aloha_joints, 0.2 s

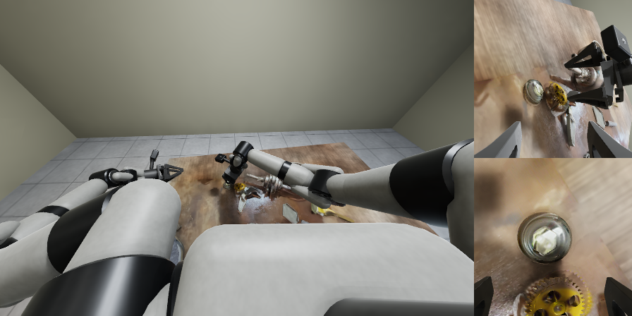R joints -29 2 -53 -81 11 70 -17, 496 87 91, 16 27 -95, 86 -51 0, 75. L joints 11 74 4 -97 81 37 -56, 464 321 181, 47 -82 -33, -34 -51 79, 45. Torso joints 680. Base. Camera 62 60 679, 70 0 -72, -1 -100 0
[0.186, 1.292, 0.067, -1.695, 1.414, 0.643, -0.972, 0.50, -0.502, 0.041, -0.919, -1.411, 0.193, 1.214, -0.302, 0.83, 0.680, 0.000, 0.000, 0.000]

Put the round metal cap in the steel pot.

[0.186, 1.292, 0.067, -1.695, 1.414, 0.643, -0.972, 0.51, -0.498, 0.002, -0.922, -1.323, 0.157, 1.161, -0.305, 0.84, 0.680, 0.000, 0.000, 0.000]
